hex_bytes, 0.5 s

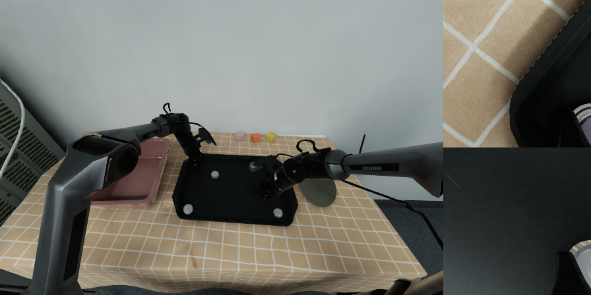R 156 504 310, -14 95 27, 89 0 45, 29. L -101 516 467, 19 97 12, 55 -1 -83, 28. Camera 534, 0 68 73, 100 0 0

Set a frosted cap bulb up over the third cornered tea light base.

6ED7F46A47F56BA99DC4C8188037977EF80C80B91D
